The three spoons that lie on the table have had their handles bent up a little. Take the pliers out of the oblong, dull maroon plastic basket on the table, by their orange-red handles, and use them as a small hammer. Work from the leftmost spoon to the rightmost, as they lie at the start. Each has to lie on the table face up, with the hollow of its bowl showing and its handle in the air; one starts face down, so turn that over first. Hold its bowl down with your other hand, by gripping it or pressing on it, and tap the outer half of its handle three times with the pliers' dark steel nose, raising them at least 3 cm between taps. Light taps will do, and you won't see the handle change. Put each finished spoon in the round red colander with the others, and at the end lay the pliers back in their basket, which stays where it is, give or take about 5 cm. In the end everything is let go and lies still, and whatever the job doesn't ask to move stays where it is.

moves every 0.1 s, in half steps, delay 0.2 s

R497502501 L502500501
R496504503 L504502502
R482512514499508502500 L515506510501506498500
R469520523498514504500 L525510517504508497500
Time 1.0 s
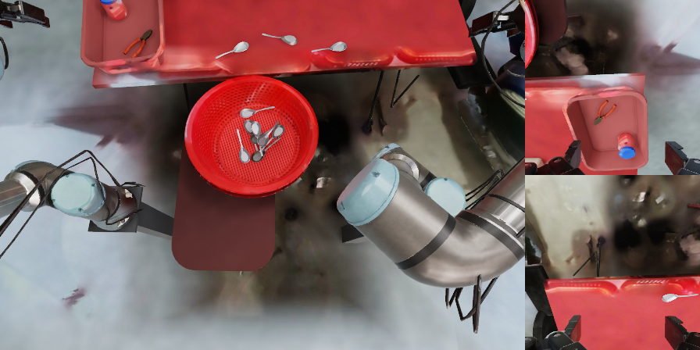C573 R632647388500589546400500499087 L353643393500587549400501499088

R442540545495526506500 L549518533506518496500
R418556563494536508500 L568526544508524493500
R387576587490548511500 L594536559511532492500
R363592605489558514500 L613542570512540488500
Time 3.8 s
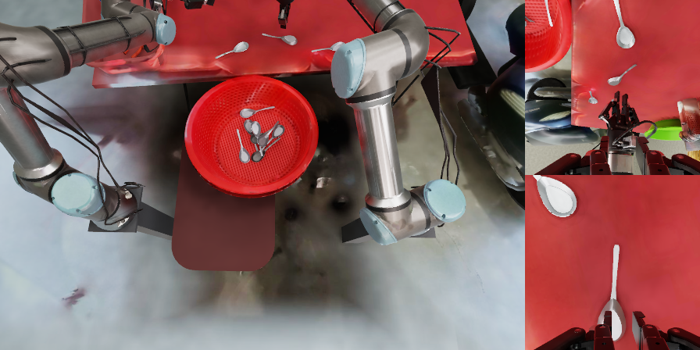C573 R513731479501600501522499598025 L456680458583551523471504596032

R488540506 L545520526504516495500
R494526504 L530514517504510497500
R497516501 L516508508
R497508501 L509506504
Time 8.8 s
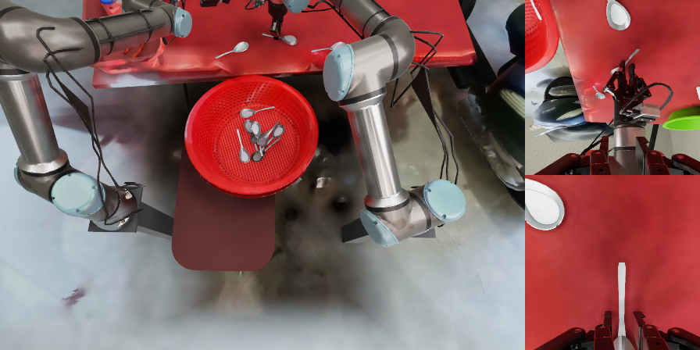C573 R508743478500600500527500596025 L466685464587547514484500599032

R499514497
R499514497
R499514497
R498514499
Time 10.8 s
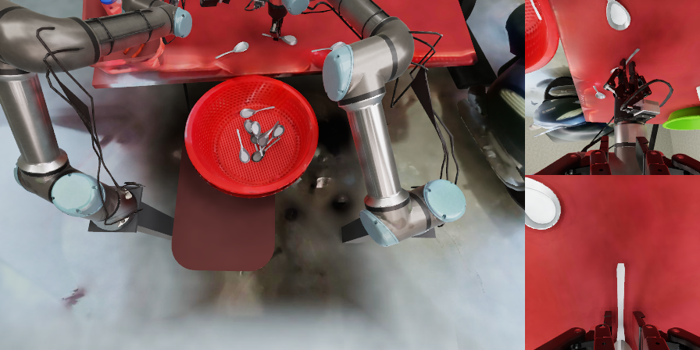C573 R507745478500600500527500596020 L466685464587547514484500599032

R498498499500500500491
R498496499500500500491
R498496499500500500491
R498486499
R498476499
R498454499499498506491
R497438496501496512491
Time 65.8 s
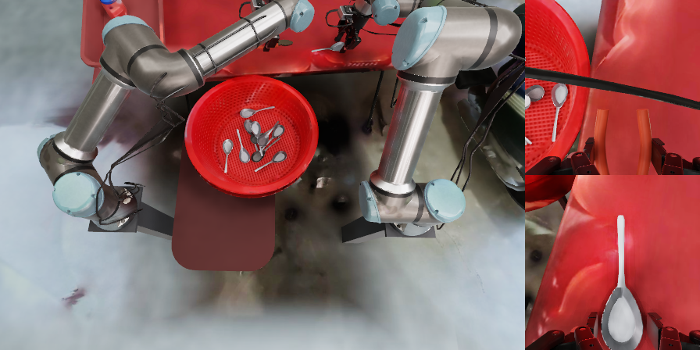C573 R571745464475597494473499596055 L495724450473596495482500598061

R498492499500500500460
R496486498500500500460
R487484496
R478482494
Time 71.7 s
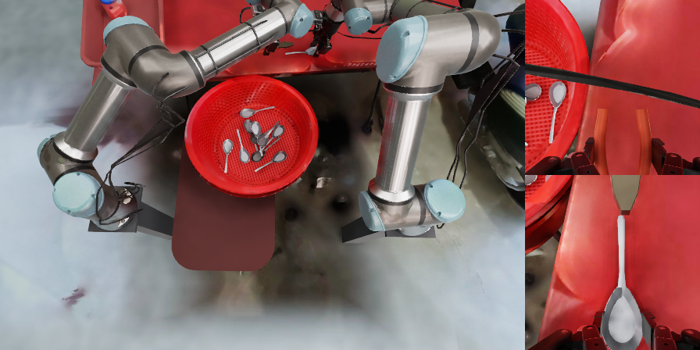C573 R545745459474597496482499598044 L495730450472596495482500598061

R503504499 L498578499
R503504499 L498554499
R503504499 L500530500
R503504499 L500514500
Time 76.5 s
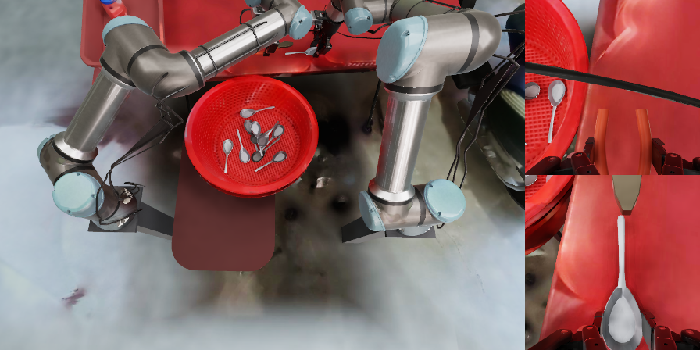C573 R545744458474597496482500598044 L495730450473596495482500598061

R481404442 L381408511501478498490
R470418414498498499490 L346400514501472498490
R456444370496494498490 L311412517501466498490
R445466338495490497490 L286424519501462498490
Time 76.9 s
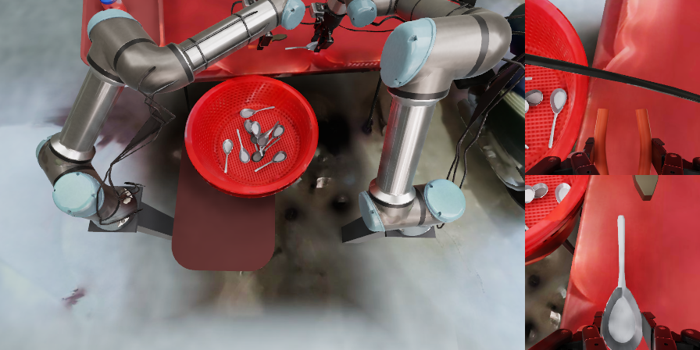C573 R544734455474597496482500598044 L487721451474596494477500597061

R435480308493486497490 L270446520501458498490
R429490288493482497490 L261466522501456498490
R426498277491480496490 L256482522501456498490
R423504269491478496490 L254492521501456498490
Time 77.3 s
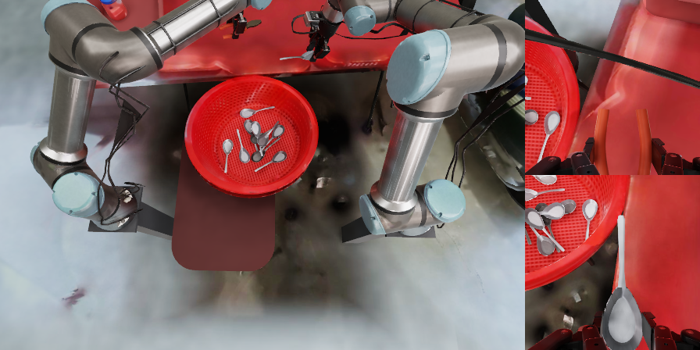C573 R538729440475597493479502598044 L466712453476597491464499593061

R422526267489476495490 L252498520501456498490
R423546265489476495490 L252500520501456498490
R423582265488476497490 L252502522501456498490
R425612266488476497490 L252502522501456498490
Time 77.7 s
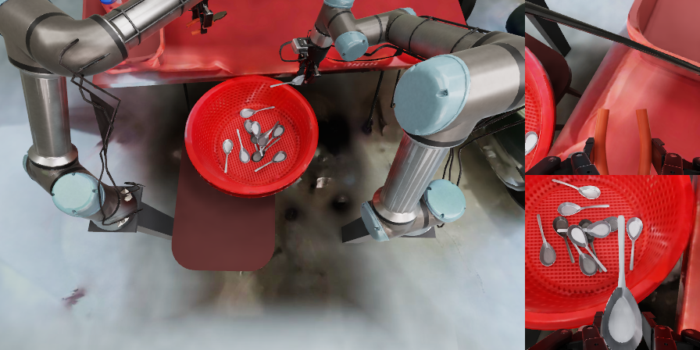C573 R528730410478597486470507595044 L433710456479597487446499584061

R427642275488476497490 L252504522502456496490
R430664286490478497490 L254504521502454496490
R440670313491480496490 L264504519502456496490
R450668338493484497490 L273504519501458498490
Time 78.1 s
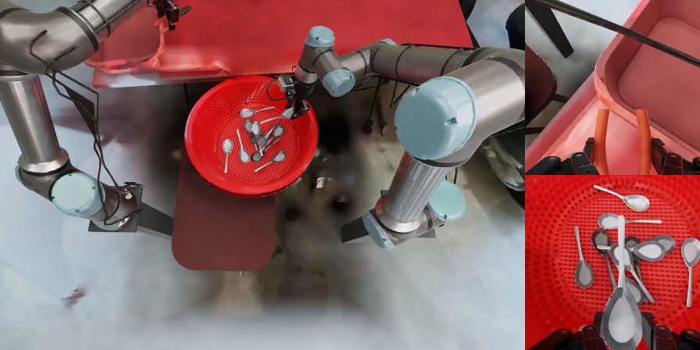C573 R518742382481596480460512591044 L403709459482597484431500573061

R463642380495488497490 L303510516501464498490
R474620412496490498490 L328518515501470498490
R484590446496494498490 L370544510501476498490
R491568469 L405570507500484500490
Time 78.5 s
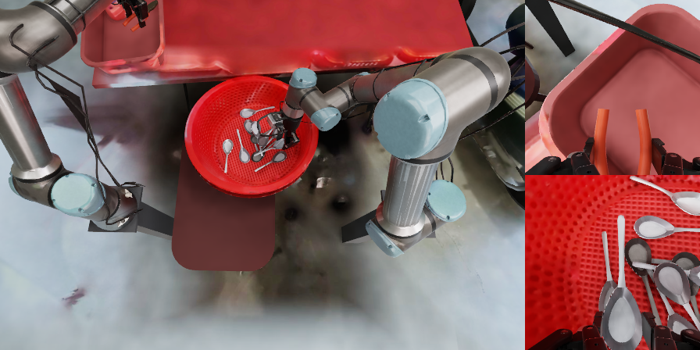C573 R512762362484596475454515588044 L376710462486597482420500560061

R494546484 L440608504500490500490
R497532492 L464634500500494500490
R499520497 L480648499
R500512500 L490654497
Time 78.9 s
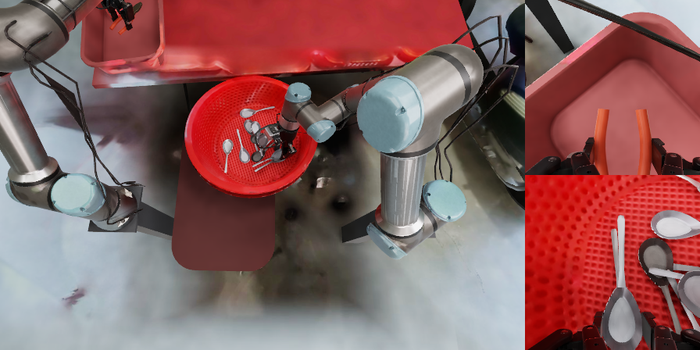C573 R510771357485595474452516586044 L364716463488598482415500553061

R500506500500500500514 L495638497
R500504500500500500510 L497620496
R500502500500500500510 L497594496
R500500500500500500510 L499572497
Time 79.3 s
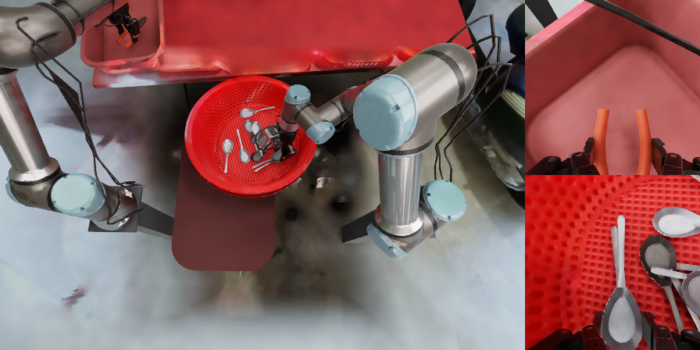C573 R510773357485595473452517586044 L362733463489598482415500552061

R500500500500500500510 L499552497
L499538497
L499526497
L499518497
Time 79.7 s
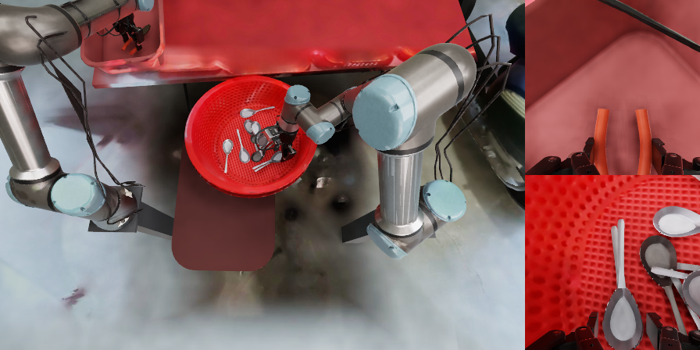C573 R510773356485595473452517586054 L362741463489598482415500552061

L499514497497500501522
L499512497497500501522
L498510499497500501522
L498506499497500501522
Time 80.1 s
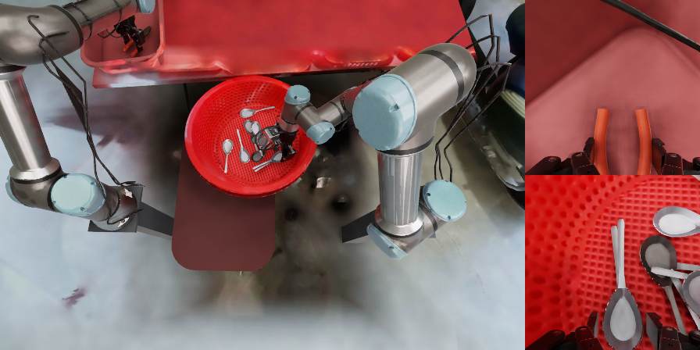C573 R510773356485595473452517586054 L362743463489598482415500552061

L498504499500500500522
L498504499500500500508
hold
hold
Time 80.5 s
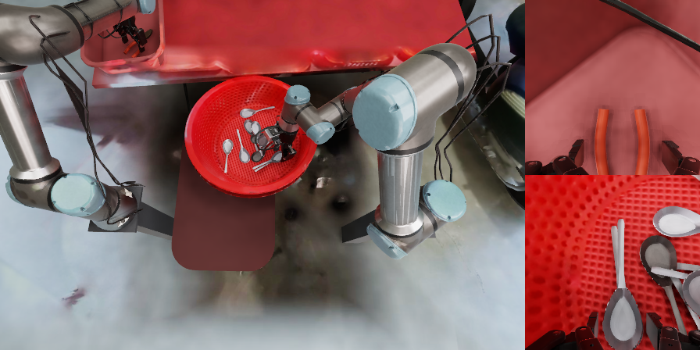C573 R510773356485595473452517586054 L362744463489598481415500552082

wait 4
R499494502 L500496500
R499490502 L500492500
R499468502 L500468500
R499446502 L500444500
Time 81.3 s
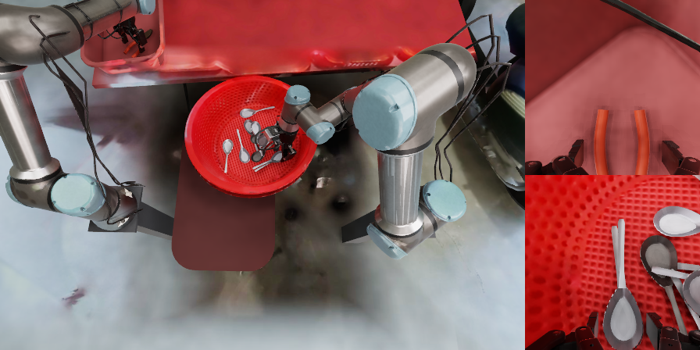C573 R510773356485595473452517586054 L362744463489598481415500552083

R499404502 L499398502
R500370500 L501360503
R500336500 L502326501
R500314500 L502304501
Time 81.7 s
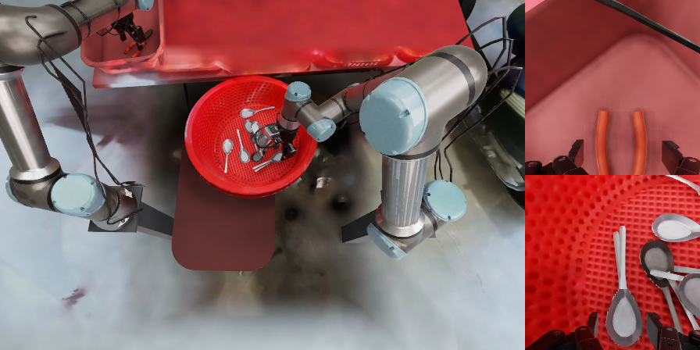C573 R510769356485595473452517586054 L362741463488597481415500552083

R501316498 L500306500
R501324498 L500314500
R501358498 L500350500
R501390498 L501382498
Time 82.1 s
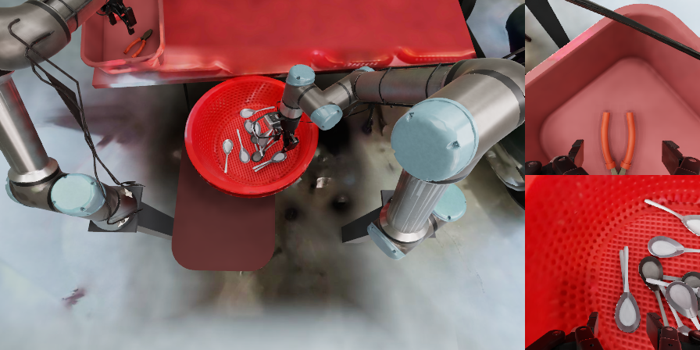C573 R510747357485595473452517586054 L362718463488597481415500552083

R501428498 L501420498
R500456500 L500450500
R500476500 L500470500
R499488502 L500482500
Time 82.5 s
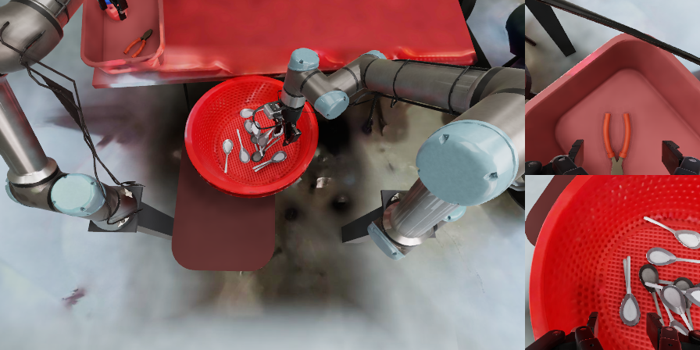C573 R510733356485595473452517586054 L362704463488597481415500552083

R499494502 L500488500
R499496502 L500492500
L500494500
hold
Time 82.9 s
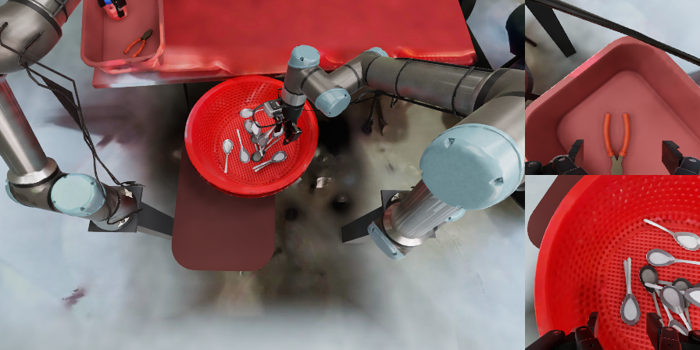C573 R510731356485595473452517586054 L362701463488597481415500552083

hold
hold
hold
hold
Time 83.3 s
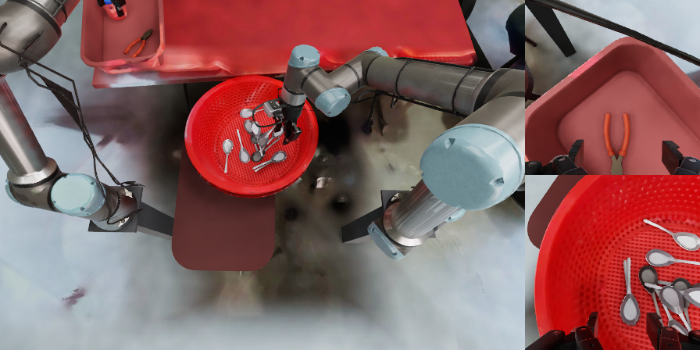C573 R510730356485595473452517586054 L362700463489598481415500552083

hold
hold
hold
hold
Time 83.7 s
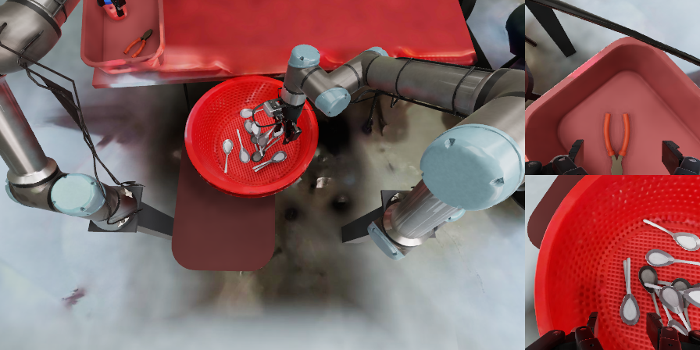C573 R510730356485595473452517586054 L362700463489598481415500552083

hold
hold
hold
hold
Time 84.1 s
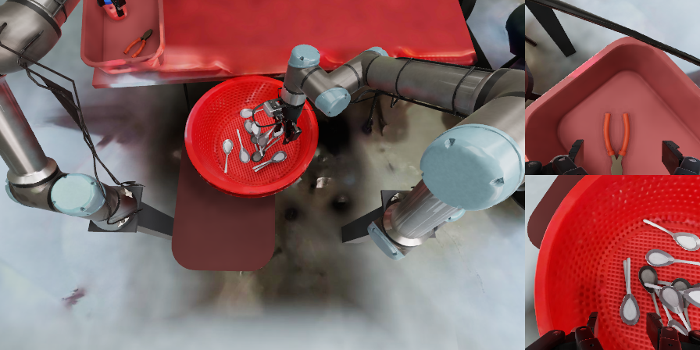C573 R510730356485595473452517586054 L362700463489598481415500552083

hold
hold
hold
hold
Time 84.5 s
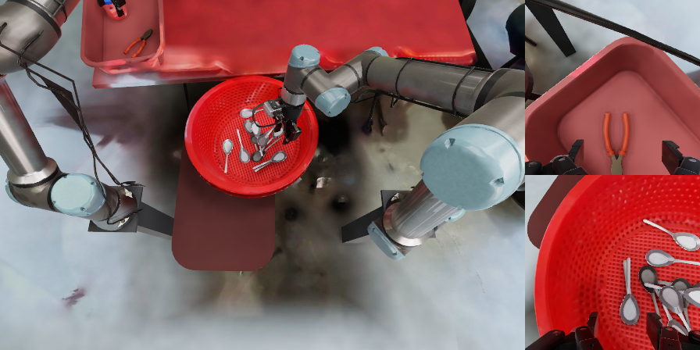C573 R510730356485595473452517586054 L362700463489598481415500552083

done
